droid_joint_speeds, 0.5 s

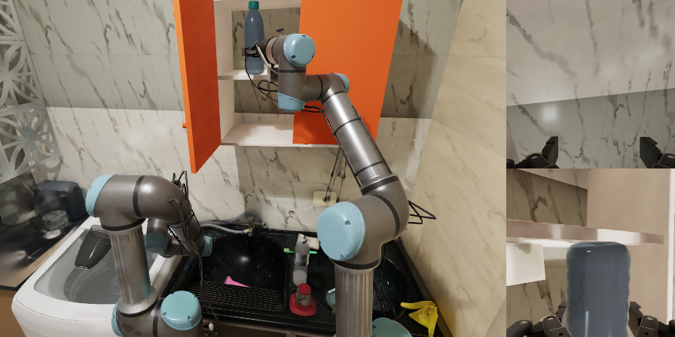R joints 124 -79 36 -136 -94 -1, 463 147 982, 86 50 -2, -50 86 -2, 66. L joints 95 -84 143 -268 -81 2, 406 527 507, 84 24 48, -25 97 -5, 88. Camera -545 1 996, 90 14 -41, 15 -99 0

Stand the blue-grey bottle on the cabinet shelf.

[-0.03, 0.11, -0.15, 0.04, 0.03, 0.00, 0.71, 0.00, 0.00, 0.00, 0.00, 0.00, 0.00, 0.00]
